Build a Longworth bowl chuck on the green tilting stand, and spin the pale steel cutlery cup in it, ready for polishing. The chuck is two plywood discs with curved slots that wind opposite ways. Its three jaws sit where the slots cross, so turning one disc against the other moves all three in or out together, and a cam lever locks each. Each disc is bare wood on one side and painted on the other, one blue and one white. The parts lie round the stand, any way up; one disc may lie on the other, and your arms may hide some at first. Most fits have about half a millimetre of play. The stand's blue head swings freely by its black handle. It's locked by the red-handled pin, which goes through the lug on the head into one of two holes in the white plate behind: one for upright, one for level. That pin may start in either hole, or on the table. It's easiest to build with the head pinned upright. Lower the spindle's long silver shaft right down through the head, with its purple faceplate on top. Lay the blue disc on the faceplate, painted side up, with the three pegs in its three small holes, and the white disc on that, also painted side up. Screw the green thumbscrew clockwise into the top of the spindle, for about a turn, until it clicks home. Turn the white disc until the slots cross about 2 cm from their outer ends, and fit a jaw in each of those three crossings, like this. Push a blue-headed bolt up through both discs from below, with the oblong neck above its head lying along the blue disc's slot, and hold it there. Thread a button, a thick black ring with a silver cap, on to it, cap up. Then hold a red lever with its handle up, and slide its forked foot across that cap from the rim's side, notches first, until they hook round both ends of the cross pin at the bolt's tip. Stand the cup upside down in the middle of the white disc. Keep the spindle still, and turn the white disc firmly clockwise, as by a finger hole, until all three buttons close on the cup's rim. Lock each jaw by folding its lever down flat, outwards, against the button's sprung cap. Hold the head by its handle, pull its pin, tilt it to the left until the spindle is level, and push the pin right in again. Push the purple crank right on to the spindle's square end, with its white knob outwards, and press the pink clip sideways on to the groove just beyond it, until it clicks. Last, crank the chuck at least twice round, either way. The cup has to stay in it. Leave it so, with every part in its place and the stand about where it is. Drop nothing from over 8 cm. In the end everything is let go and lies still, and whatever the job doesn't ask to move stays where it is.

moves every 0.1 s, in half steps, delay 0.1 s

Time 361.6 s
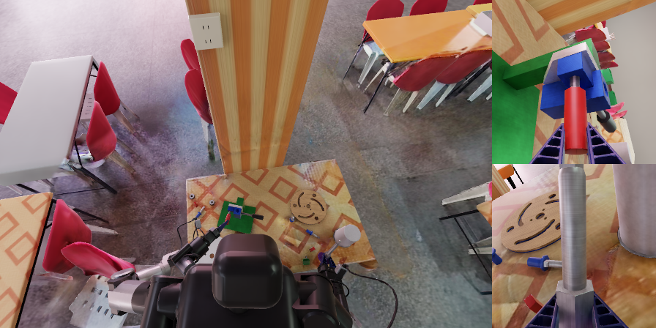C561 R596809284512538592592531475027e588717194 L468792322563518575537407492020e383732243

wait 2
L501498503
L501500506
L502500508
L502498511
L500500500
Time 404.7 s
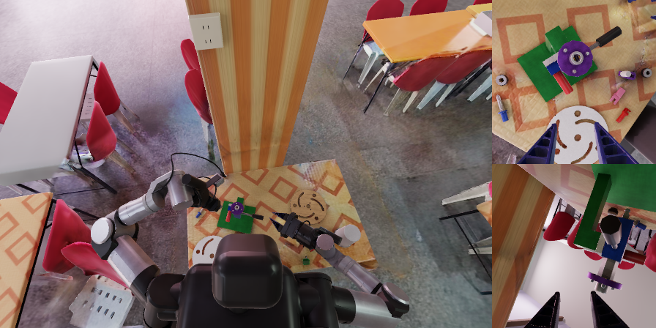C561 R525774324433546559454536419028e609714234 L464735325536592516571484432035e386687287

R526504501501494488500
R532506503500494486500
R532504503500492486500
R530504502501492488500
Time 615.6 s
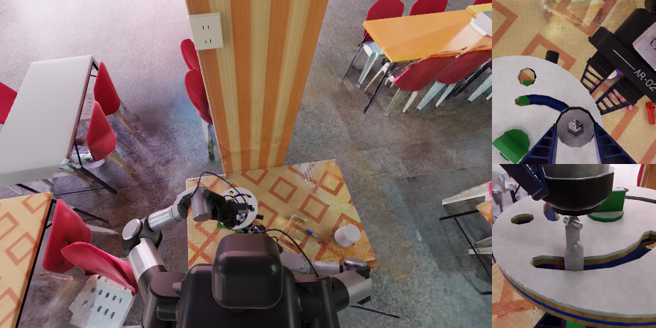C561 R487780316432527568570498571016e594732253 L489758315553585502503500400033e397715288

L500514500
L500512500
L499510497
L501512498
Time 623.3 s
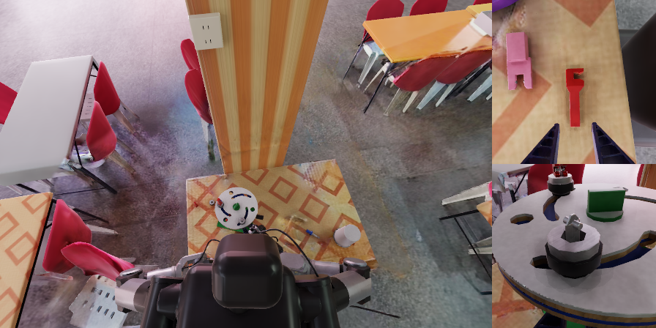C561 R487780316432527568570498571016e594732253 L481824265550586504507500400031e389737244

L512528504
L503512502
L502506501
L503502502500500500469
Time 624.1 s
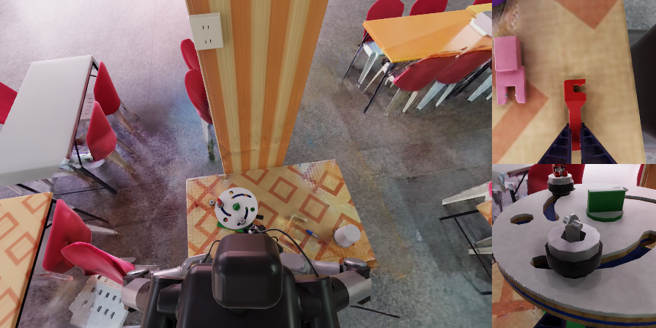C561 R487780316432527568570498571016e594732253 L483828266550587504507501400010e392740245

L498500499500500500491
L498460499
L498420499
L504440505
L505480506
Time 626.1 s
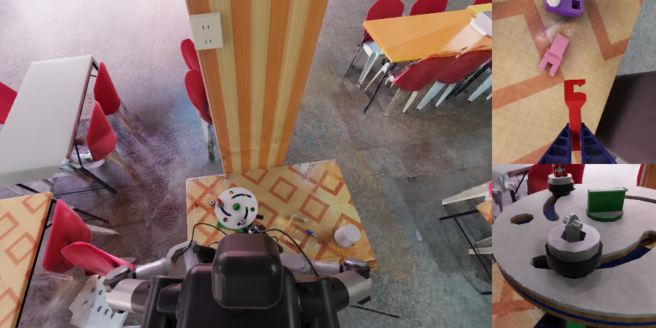C561 R487780316432527568570498571016e594732253 L476802271555583500556463426010e381729245

L492470519482470495491
L494470515479470495491
L493472517479470495491
L495472518481472496491
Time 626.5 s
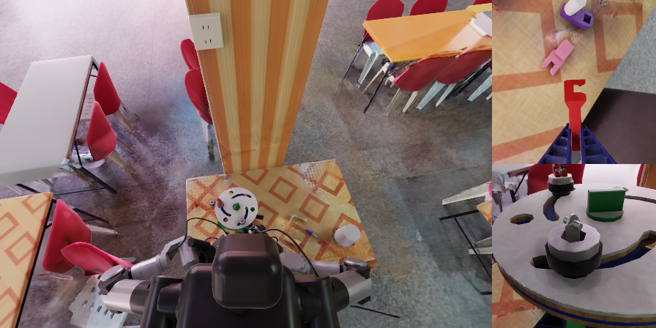C561 R487780316432527568570498571016e594732253 L475795275558581500569450447010e379726245

L495472518481472496491
L496470517480472494491
L496472517479472495491
L497472518479472495491
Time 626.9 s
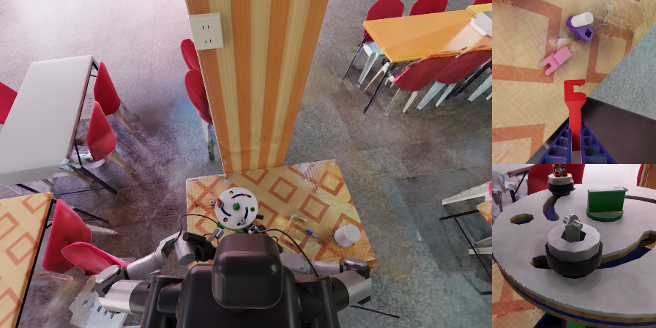C561 R487780316432527568570498571016e594732253 L475789278561579500576441472010e378724245

L497472518479472495491
L497474518477472494491
L500474517477472494491
L498476520479472495491
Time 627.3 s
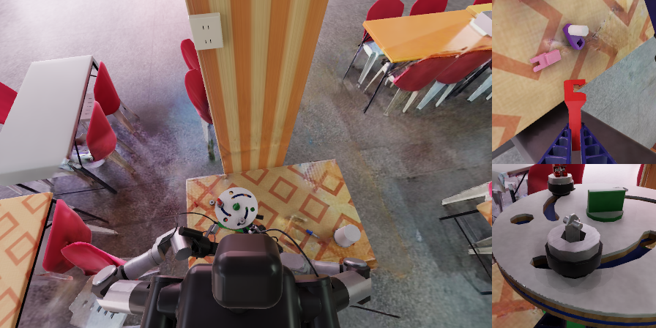C561 R487780316432527568570498571016e594732253 L475783281565576500576435499010e377722246

L499474519477472494491
L499474519476472496491
L501476520476474496491
L502476521477474494491
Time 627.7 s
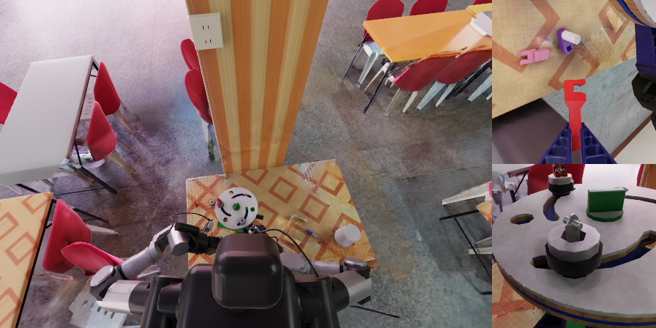C561 R487780316432527568570498571016e594732253 L476778285568573500570434527010e376721246

L502474521477474494491
L505472521476474493491
L505474521476474493491
L508476520476474493491
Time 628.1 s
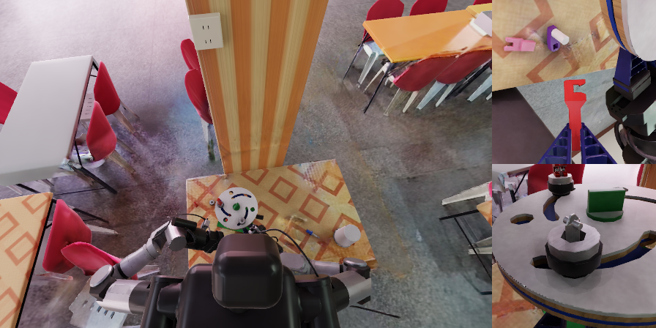C561 R487780316432527568570498571016e594732253 L477772288572569500559438552010e376721247

L508474520477476491491
L508474520475476490491
L508474523474474492491
L511474522474476492491
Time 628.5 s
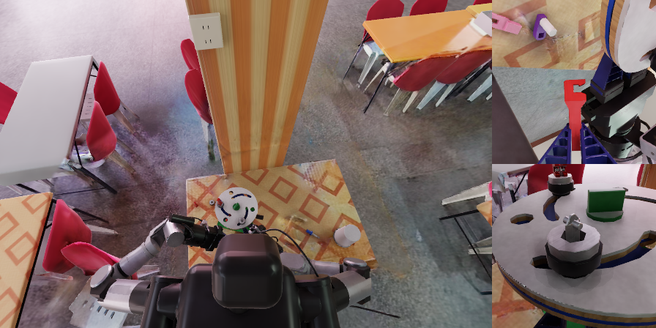C561 R487780316432527568570498571016e594732253 L478767292576565501544448573010e377722248

L511474522475478490491
L511474522474476492491
L511474522472476491491
L512474521474480489491
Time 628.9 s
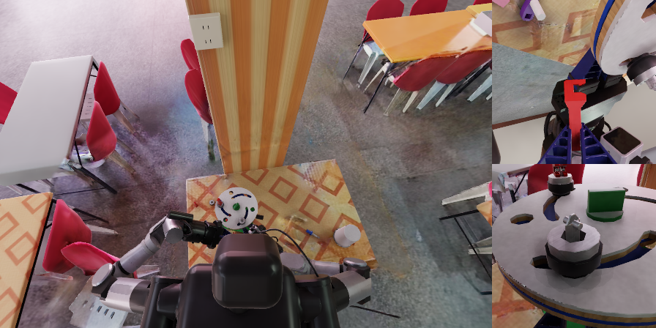C561 R487780316432527568570498571016e594732253 L481761296580560501527463589010e378722249

L512476521472478491491
L514476522472478491491
L517476521474480489491
L517478521474482489491
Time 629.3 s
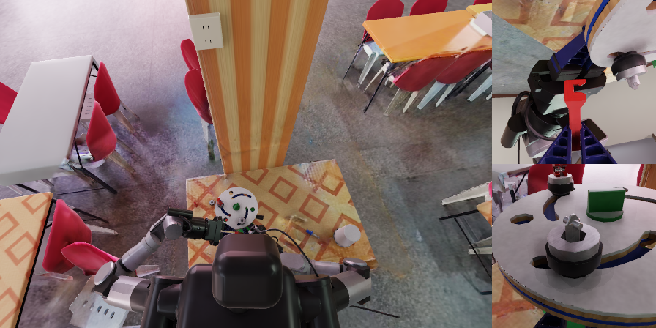C561 R487780316432527568570498571016e594732253 L484756300584554502510481598010e379724251

L516480519474484489491
L514490519483488493491
L509498518491492496491
L507500515492496497491
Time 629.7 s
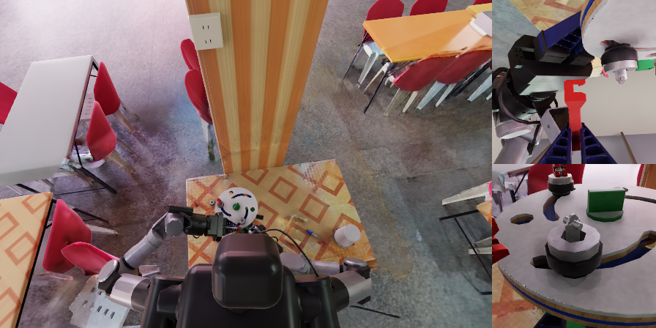C561 R487780316432527568570498571016e594732253 L487753304587550503500495600010e380725253

L505500513494496498491
L505500511496496499491
L505500511497498498491
L505500511495498497491
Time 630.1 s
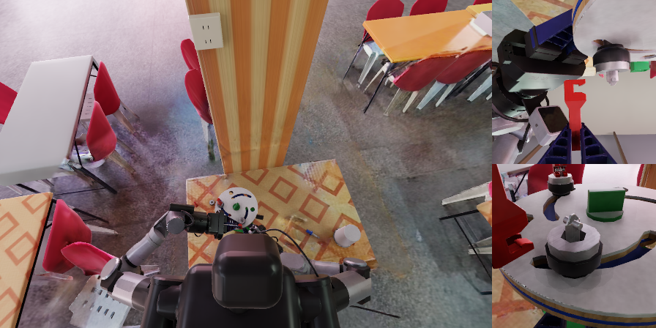C561 R487780316432527568570498571016e594732253 L488753307588548503497499600010e381726255

L503502509494498498491
L502502504
hold
hold
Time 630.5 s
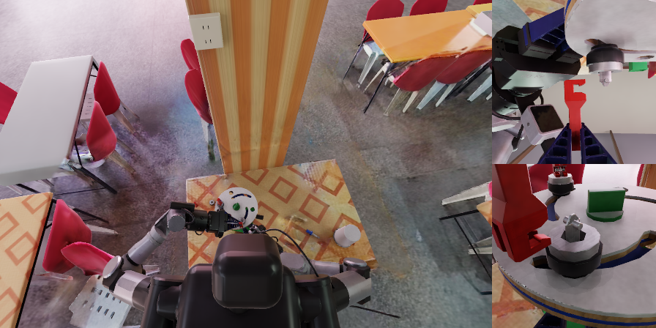C561 R487780316432527568570498571016e594732253 L488753307588548503497501600010e382727256

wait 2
L505504503
L507506507498500496491
L504506512
L499504516
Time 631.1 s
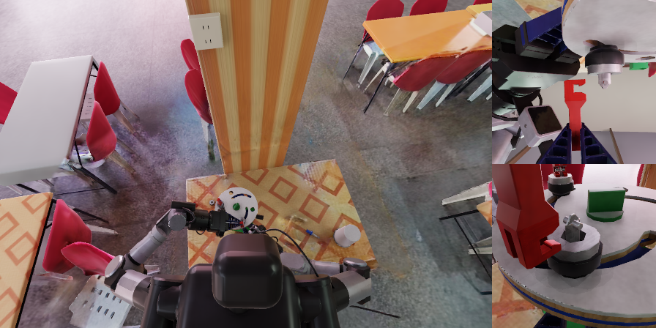C561 R487780316432527568570498571016e594732253 L489754309589546502497502600010e383728257

L497502518
L499504516
L499504512
L500502510
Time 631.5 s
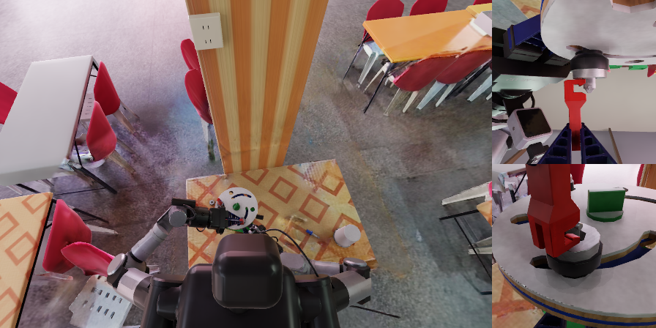C561 R487780316432527568570498571015e594732253 L489754312589547502497502600010e385728259

L499500512
L500500514
L499500516
L499500512
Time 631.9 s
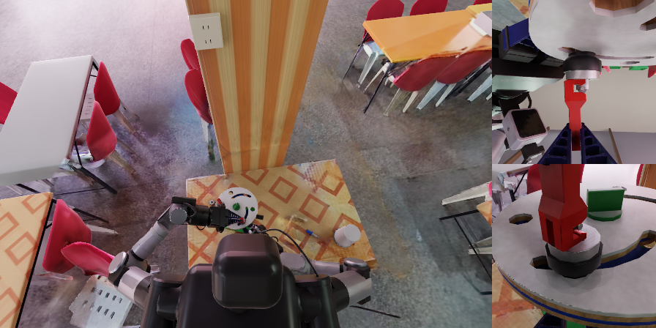C561 R487780316432527568570498571015e594732253 L489755314589546502497502600010e385728260

L501500506
hold
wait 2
R500500500500500500514
R500500500500500500514
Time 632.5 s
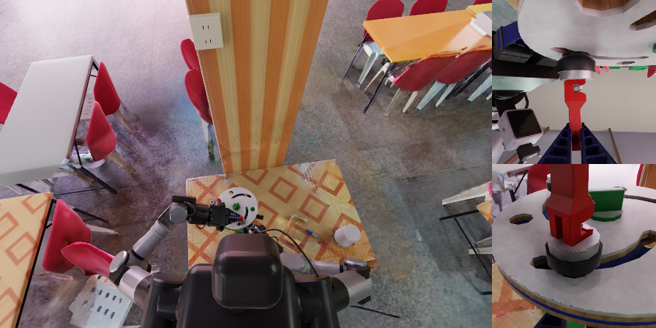C561 R487780316432527568570498571017e594732253 L489755314589546502497502600010e386728261

R500500500500500500510
hold
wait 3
R510498492 L499500502500500500514
R519496486 L499500502500500500514
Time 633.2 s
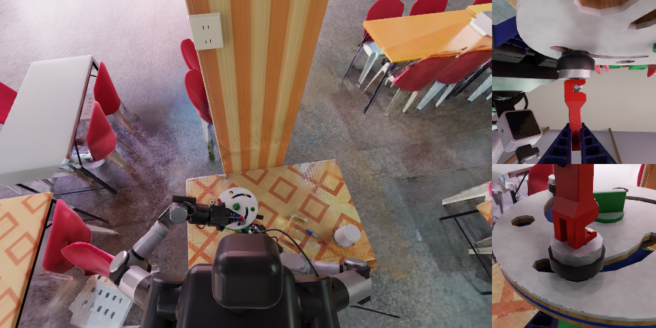C561 R487779316432526568570498571027e595731253 L489755315589546502497502600012e386728261

R523494482 L500498500500500500510
R523492482
R521494480499502502500
R520494482
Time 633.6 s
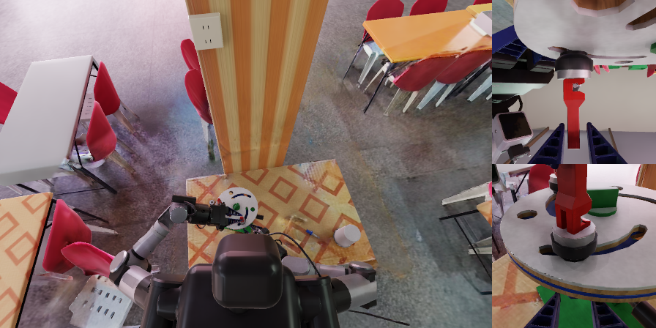C561 R492778312432526568570498571027e598729249 L489755315589546502497502600022e386728261

R521494483
R515494489
R516500491496506502500 L488494499
R521500495495508504500 L478490500
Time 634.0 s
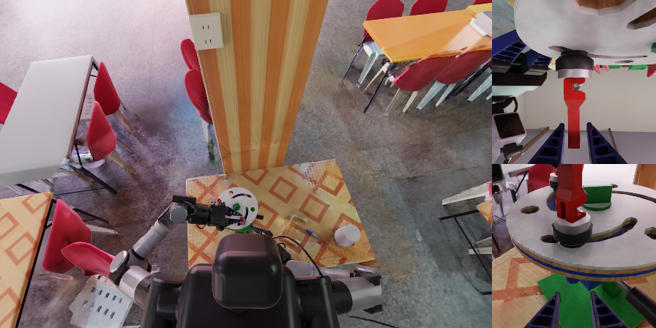C561 R495778309433527569572500570027e601726246 L488754315589546502497502600022e385728261

R526504494495508504500 L473490501501500503500
R527502497495510504500 L474488499
R526504494494510505500 L474486499
R525502495494510505500 L474488499499500502500
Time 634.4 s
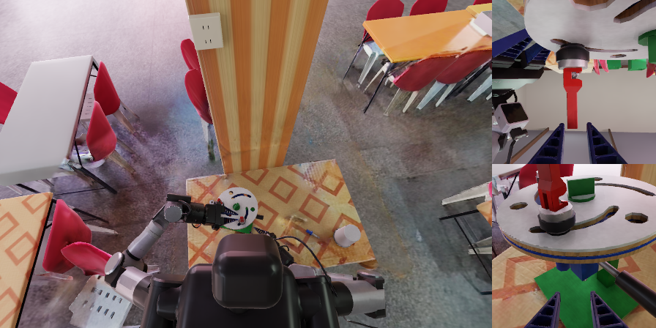C561 R500778308436527572576505565027e602725242 L483751315588547502497502600022e383725260

R521504495496508502500 L478492500
R521504498495510504510 L486496503497496505500
R527508499491512506510 L488498504496492509500
R529508500491514506505 L489496505496492512500
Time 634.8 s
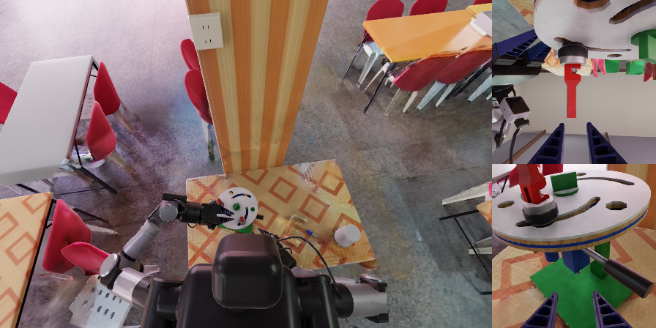C561 R506780307441529576581511558037e603724238 L479750315586552504492505600022e380722259

R529506500491516506500 L491496506495494511500
R518504498495510504500 L495498504498496506500
R520506499495510504500 L499502504497494508505
R528508502491514506500 L501504506494492513505
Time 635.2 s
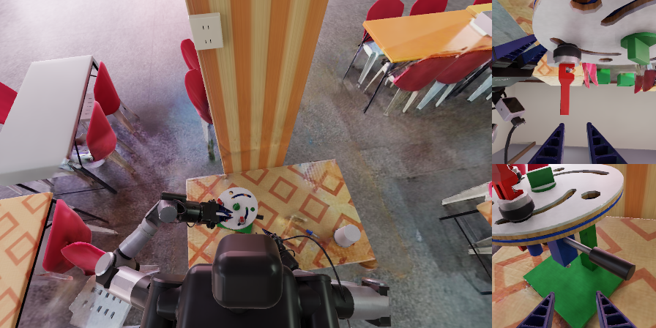C561 R510780307446530579584516551037e603723236 L478749317582556507487507599024e379718261

R530510502490516508500 L503504507494492513500
R527508499493514507500e500498476 L503504507495492511500
R527508499491514506500 L501504506495492514500
R529510500490516508500 L502504508494492515500
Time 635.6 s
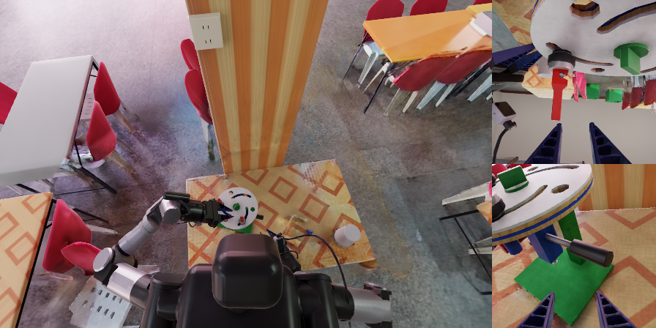C561 R515783307453534582588523541037e604722233 L478750319576564509480510597027e378715264

R529508500490518508500 L503502507494492515500
R527508499491516506500 L501504506494492513500
R524506500493514507500 L503504507494492513500
R526510501490516508500 L502506508494490515500
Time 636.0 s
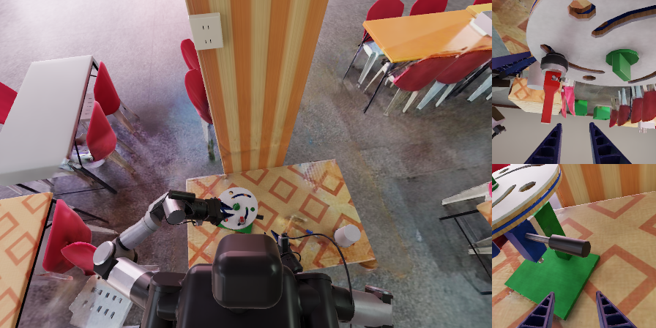C561 R521784307461536585591530529037e604722230 L479751321568572511471513595027e379711270

R529512500490518508500 L503502507494490515500
R523506502493514507500 L502502504494492513500
R524508500491514506500 L503504507494494513500
R528508502490518508500 L504506508491492516500
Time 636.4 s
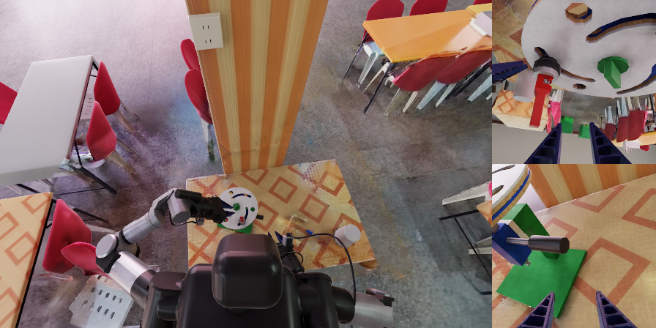C561 R526786307468541586592536517037e604722228 L479751322560579512463514592027e382708275

R529510500490518508500 L504504512493488517500
R522506500491514506500 L502502508496492512500
R522506500491514506500 L503504507494492513500
R526508501492516509500 L500506510491488516500
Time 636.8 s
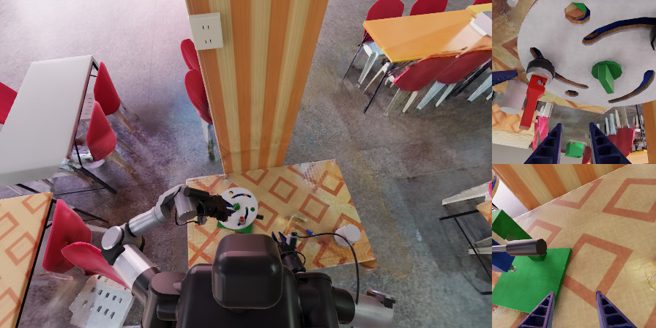C561 R532788307477546586590543502037e604721227 L479752324549587512453514587027e387706283

R530510502490518508500 L502504511491490516500
R523508502492514504500 L502504508495492511500
R520506502493514507500 L502504511494492513500
R526510501489518509500 L500506510491490516500
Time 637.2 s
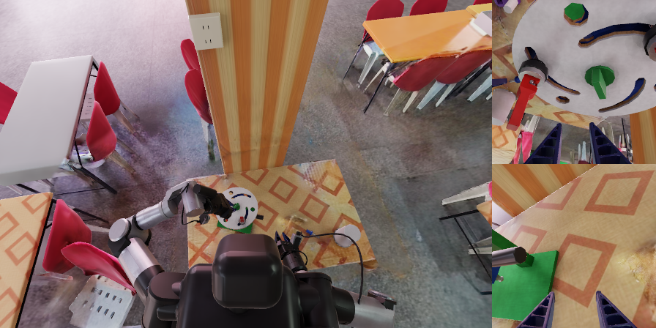C561 R536790307483550585588546490037e604721227 L479753326540591511447514584027e392704288

R528510502490518508500 L502504511493488517500
R519504501494512505500 L500504507495492514500
R519506501493514507500 L502502508494492513500
R526510501490518508500 L501504513491488516500
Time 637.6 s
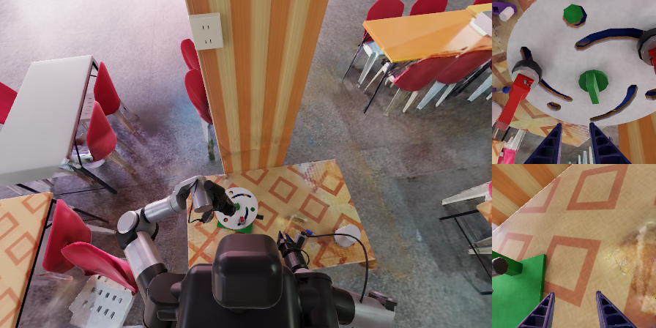C561 R541792307490555583584550478037e604720227 L480753328530595509439512579027e399702294

R529510503489520509500 L503504514492488519500
R518504503494512505500 L500504507495492511500
R518504503494512505500 L500504507495492511500
R525510503490518508500 L498506510491488516500
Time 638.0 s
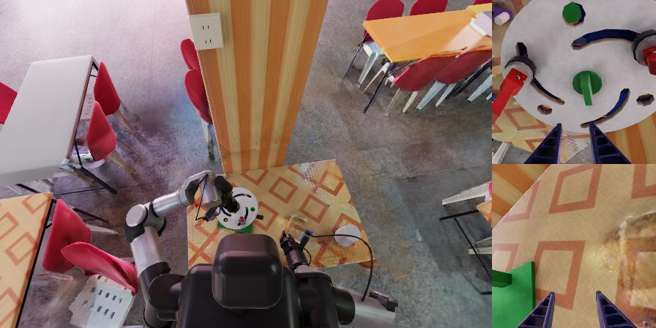C561 R545794307496560580578552465037e604720227 L480754330519598506433509573027e406699299

R528508505489520509500 L503504514492486519500e545464526
R517504504494512505500 L500504507494492513500e523464516
R514502505495510504500e497502493 L500514507496494509500
R518508503491514506500e498502496 L499526509495492511500
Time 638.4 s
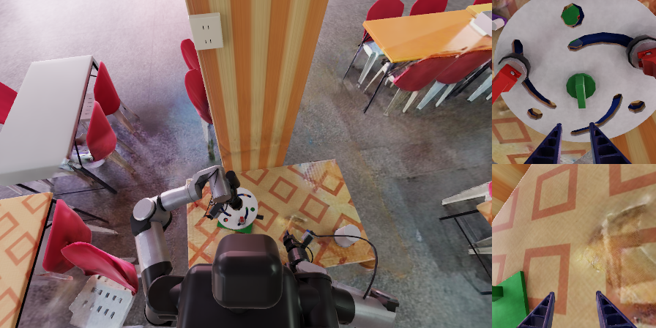C561 R549796308501565576571553454037e605720228 L480755332510599502427506568027e413694303

R522508503491516506500 L500530507494490513500
R519506504493514507500 L500526507494490513500e531484512
R521506505492516509500 L499514504497496508500e517476507
R525508505489520509500 L498504503
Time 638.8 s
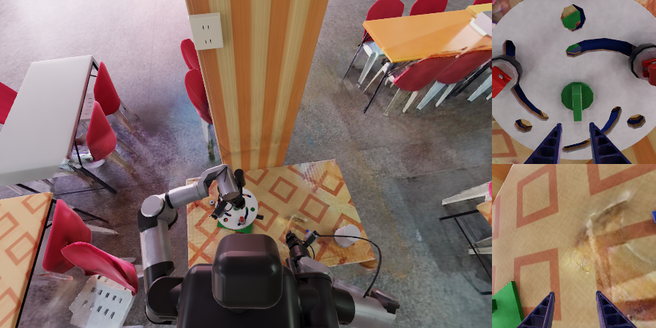C561 R554798308506571570562552442037e605720229 L481759333502600499423502564027e418693304

R524506507490520508500
R524508507490520508500
R527510507489522509500
R526508508490520508500 Le499482502
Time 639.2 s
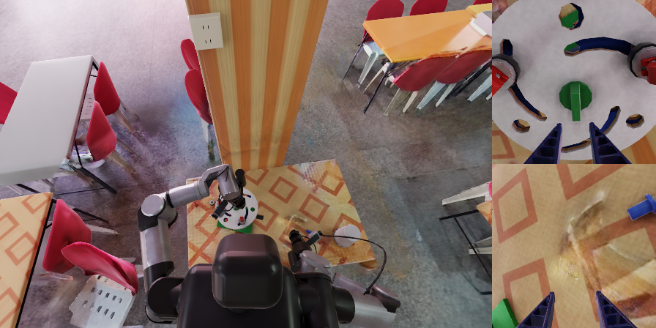C561 R559801308512578561547550427037e605720232 L481760333502600499423502564027e418691305

R526508508490520508500 Le499480502
R527510507489522509500 L496498502
R524508507490518508500
R524510507490520508500
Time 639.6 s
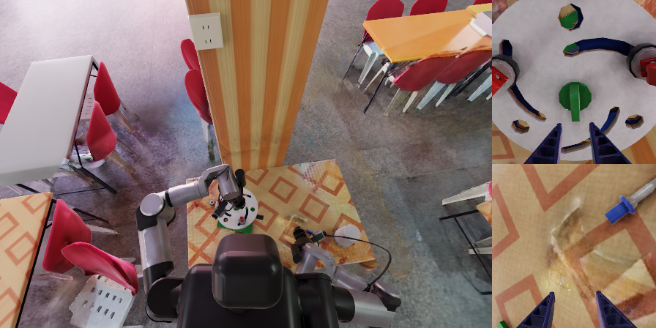C561 R563803309514583554535547419037e606720235 L480759333502600499423502564027e418690305

R527512507489524509500
R523508509490518508500
R523508509490520508500
R526510508486524510500e496506509
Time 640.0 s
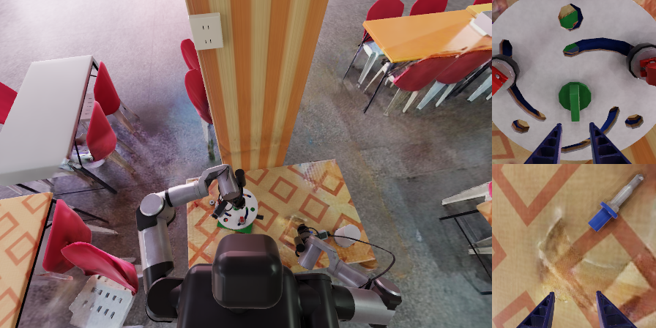C561 R568806310516589542516539409037e606719238 L480759333502600499423502564027e418689305

R522508508490518508500
R522508510492520509500 Le500486500
R521514505486524510500 Le500486500
R520508509491518506500
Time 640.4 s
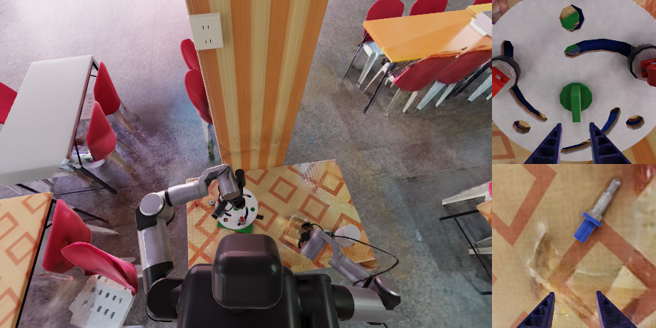C561 R572808310516593532502532405037e605720240 L480759333502600499423502564027e418688305

R516508509493518507500
R517510504489520509500
R519508508489520509500
R513504506495512504500
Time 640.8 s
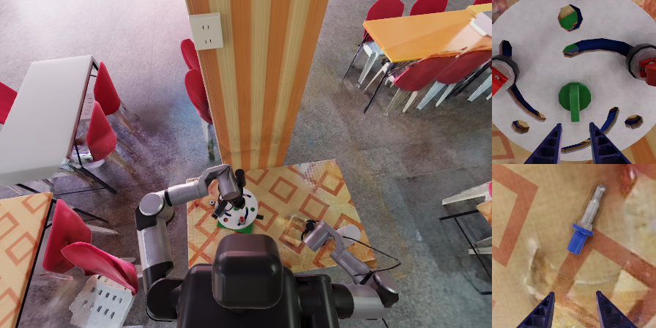C561 R575810312514596523486525404037e605721243 L480759333502600499423502564027e418688305

R510504507495510504500
R509508504491514506500
R514506507491514506500
R511506505493512507500
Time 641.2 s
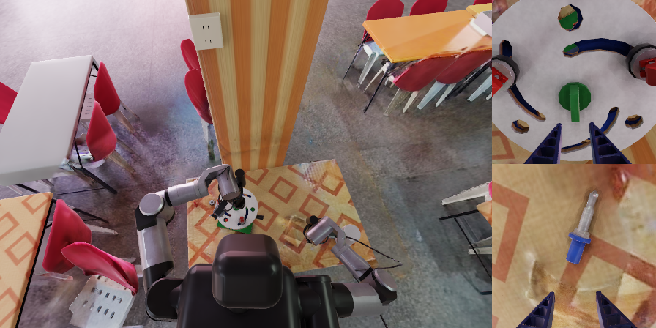C561 R577811312512598517478519404037e604721245 L480759333502600499423502564027e418688305

R509504504495510504500
R507504505496510502500
R504506505495510504500
R505506503494510505500
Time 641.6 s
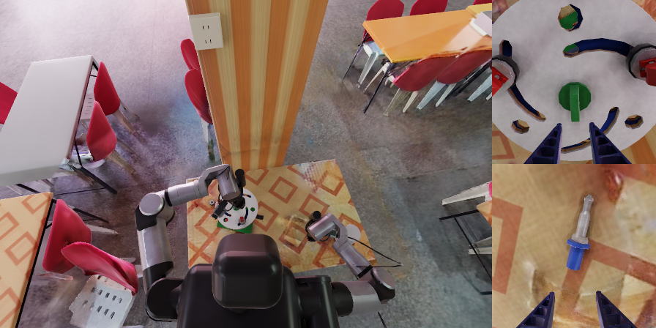C561 R579812313510599512471515405037e603722247 L480759333502600499423502564027e418688305

R507504505495510504500
R507502505495508504500
R503502502497508505500
R505504503498508503500
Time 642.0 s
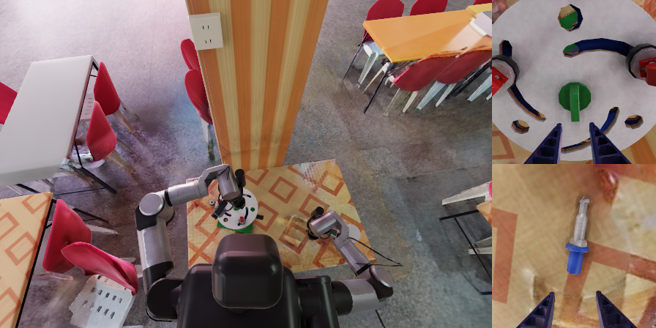C561 R580813313508599508465510407037e603723249 L480759333502600499423502564027e418688305

R502504504495508504500
R502504504495510504500
R503504507495510504500
R502504504494508505500
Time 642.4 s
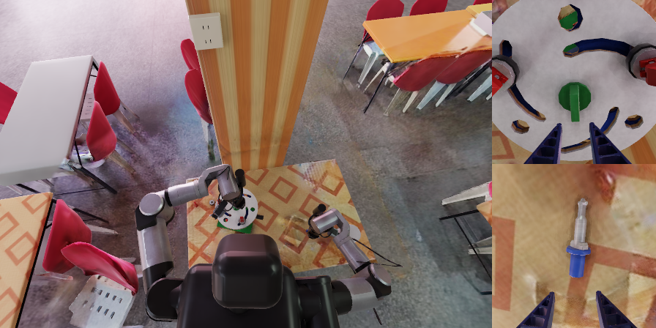C561 R580814314506600504459506409037e602724251 L480759333502600499423502564027e418688305

R503504507495508504500
R504504505495510504500
R501504503495510504500
R503502502498506503500
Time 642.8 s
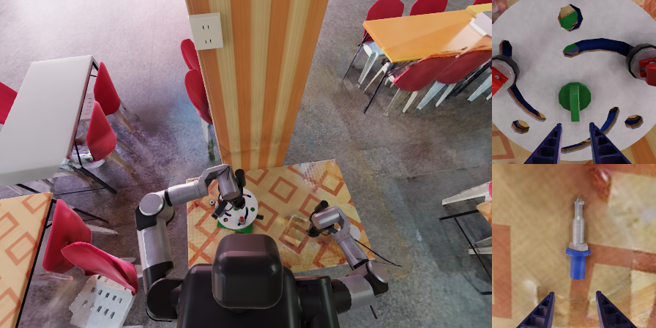C561 R581815315503600500453502411037e601724253 L480759333502600499423502564027e418688305

hold
hold
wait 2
L500516500
L500526500
